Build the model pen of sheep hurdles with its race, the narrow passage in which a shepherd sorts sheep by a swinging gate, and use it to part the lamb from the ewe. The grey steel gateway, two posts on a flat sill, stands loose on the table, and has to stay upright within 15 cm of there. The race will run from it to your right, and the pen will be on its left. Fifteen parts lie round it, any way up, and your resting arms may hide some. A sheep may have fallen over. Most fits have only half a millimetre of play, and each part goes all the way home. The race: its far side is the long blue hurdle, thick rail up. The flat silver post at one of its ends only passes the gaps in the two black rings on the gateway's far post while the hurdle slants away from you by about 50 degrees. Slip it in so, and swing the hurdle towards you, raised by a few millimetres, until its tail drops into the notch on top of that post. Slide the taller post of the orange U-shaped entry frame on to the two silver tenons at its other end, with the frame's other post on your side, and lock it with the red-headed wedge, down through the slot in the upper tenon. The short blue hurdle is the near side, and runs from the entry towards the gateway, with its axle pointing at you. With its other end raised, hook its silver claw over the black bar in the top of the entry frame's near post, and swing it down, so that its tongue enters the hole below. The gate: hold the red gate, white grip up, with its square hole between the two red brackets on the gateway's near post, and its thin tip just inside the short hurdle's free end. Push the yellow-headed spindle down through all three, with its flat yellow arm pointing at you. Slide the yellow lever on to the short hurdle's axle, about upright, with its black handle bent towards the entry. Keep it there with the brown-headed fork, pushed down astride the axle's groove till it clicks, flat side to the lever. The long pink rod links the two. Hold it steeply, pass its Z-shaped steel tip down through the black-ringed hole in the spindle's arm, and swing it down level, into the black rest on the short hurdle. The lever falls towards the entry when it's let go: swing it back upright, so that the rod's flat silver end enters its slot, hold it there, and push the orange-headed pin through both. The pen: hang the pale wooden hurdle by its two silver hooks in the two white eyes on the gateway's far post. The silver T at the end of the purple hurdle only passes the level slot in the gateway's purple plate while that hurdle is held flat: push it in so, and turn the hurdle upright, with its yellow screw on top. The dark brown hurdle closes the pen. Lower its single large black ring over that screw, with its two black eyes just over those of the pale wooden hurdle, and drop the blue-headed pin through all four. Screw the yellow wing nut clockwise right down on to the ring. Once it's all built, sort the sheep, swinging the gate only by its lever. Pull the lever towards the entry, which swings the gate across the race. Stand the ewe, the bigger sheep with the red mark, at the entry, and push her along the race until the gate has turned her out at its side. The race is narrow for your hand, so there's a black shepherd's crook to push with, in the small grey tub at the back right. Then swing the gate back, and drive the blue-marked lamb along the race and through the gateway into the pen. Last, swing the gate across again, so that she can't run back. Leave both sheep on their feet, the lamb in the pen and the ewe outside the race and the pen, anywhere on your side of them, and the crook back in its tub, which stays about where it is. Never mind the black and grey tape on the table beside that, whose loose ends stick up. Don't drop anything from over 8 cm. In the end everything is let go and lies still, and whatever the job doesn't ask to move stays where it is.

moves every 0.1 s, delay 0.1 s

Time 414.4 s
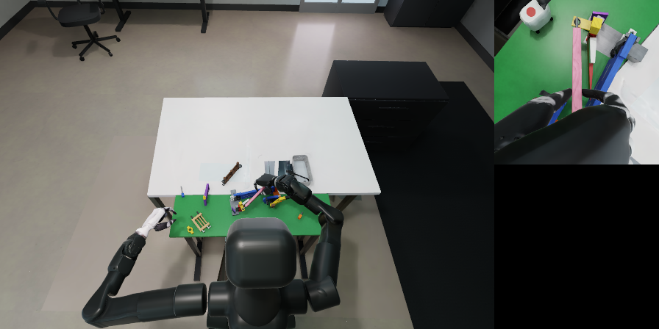C556 R513778397477595482434498575011e586745349 L415768361577559524498464593020e374742266

R504508490495502503494
R504508490495503503494
R504508490495503503494
R503508490495502503494e503516491
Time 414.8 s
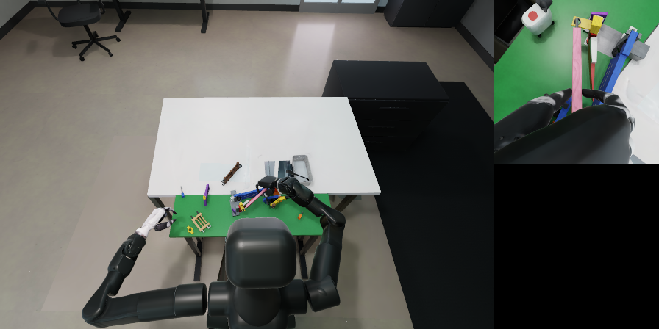C556 R515780396471593479438499579011e588748347 L415768361577559524498464593020e374742266

R503508490495502504494e502517491
R503509490496503504494
R501509490496503504494
R502510491495502505494
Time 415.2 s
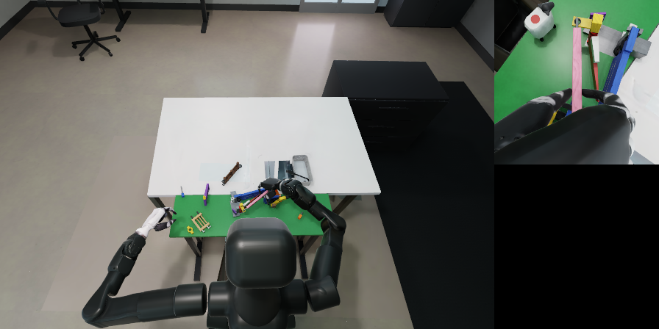C556 R517782394466591477442499582011e590752344 L415768361577559524498464593020e374742266

R502511491494501506494
R502511491494501506494
R501508492495501503494
R501508492496501503494e499515492
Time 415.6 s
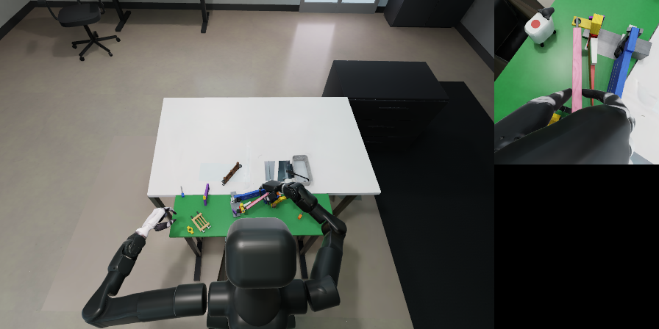C556 R517784393459587474445499584011e591756342 L415768361577559524498464593020e374742266

R501509491495502504494e499518490
R500509492496501504494
R499506493497500502494
R498503494
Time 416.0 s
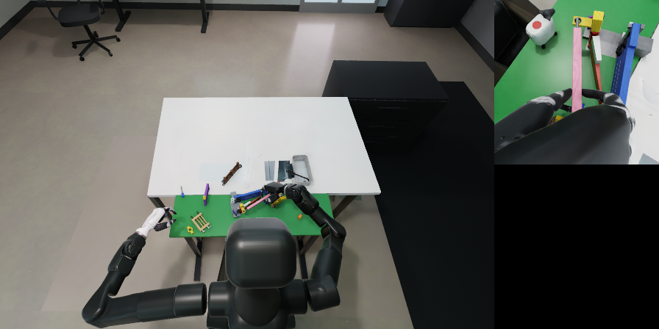C556 R519786392454585472448500585011e591760339 L415768361577559524498464593020e374742266

R498503495
R498502495
R498502495
R498502495
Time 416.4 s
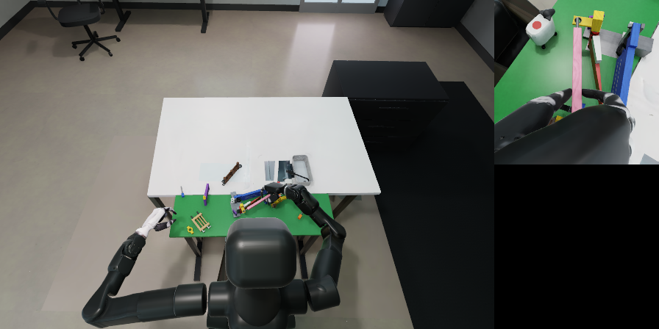C556 R519786392454584472448500586011e591760339 L415768361577559524498464593020e374742266

R498502496
R499501497
hold
hold
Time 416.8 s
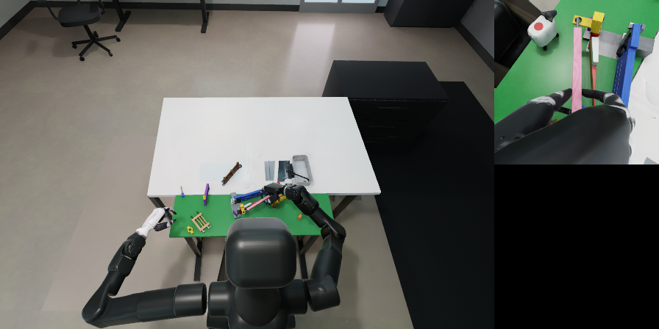C556 R519787391454584471448501585011e591760339 L415768361577559524498464593020e374742266

hold
hold
hold
R502501499501502500494
R504501499501504500494
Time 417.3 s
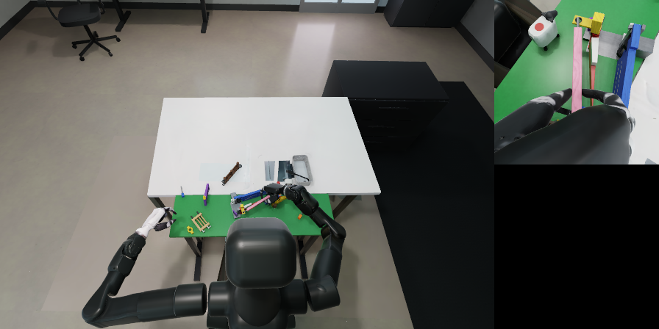C556 R519787391454584471448501585011e591761339 L415768361577559524498464593020e374742266

R505501498502505500494
R505501499502506500494
R505501498502506500494e499514490
R505501499502506500494e497516489
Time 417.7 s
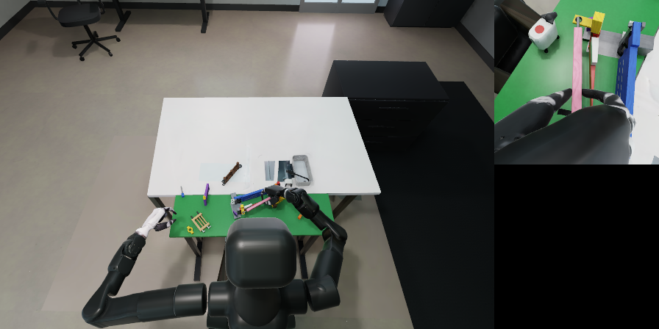C556 R519787389452584473452501588011e593762337 L415768361577559524498464593020e374742266

R503502497501506501494
R502502496500506501494
R503502497501506501494
R501502497500506502494
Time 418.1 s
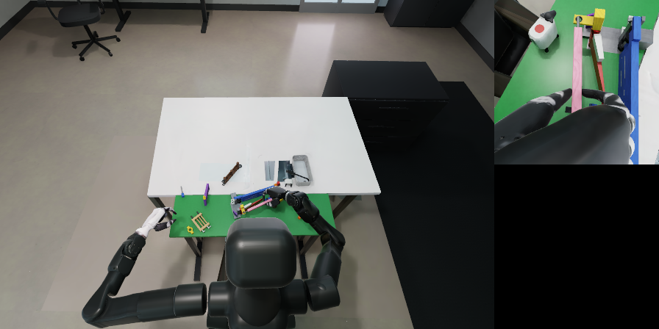C556 R521787387451585478458499591011e591768333 L415768361577559524498464593020e374742266

R500502498500504502494
hold
R501501502
R502500503
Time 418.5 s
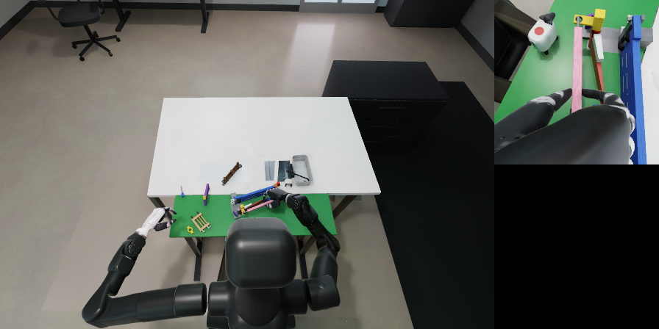C556 R521788386449584480462499592011e588774330 L415768361577559524498464593020e374742266

R501500503
R501500503
R501500502
R501500502
R501499502
R501499502
R501499502
R501499501
hold
R501502501500500502494
R501504502499499505494
R501506500498499506494
R500506499497500505494
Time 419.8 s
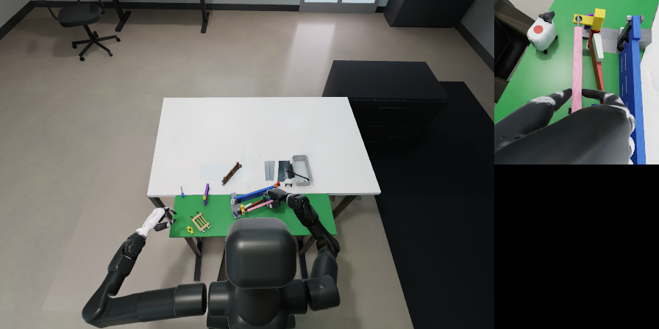C556 R521788386447583480461497592011e588775329 L415768361577559524498464593020e374742266

R500505499497500504494
R499505499498500504494e494508494
R499504499499500503494e494507495
R499502499
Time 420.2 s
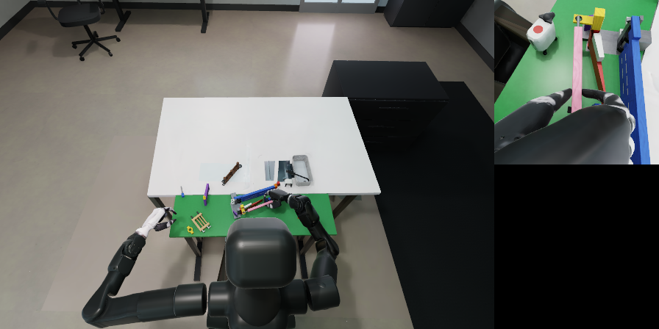C556 R521790387442579478461497592011e587777327 L415768361577559524498464593020e374742266

hold
hold
hold
R499500499499500500520
R500500499499500500520
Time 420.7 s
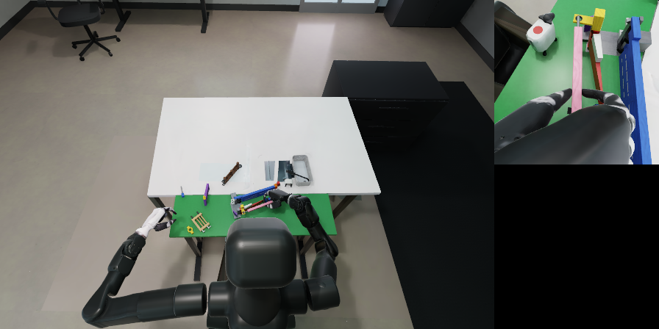C556 R521790387442578478461497592012e586778326 L415768361577559524498464593020e374742266

R500500499499500500511
hold
hold
hold
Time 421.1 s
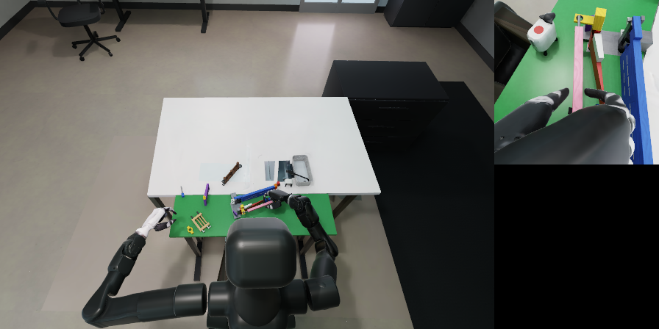C556 R521791386442578478461497592020e586778327 L415768361577559524498464593020e374742266

hold
R500491501
R502482501
R501476502
R502474503
R501484502
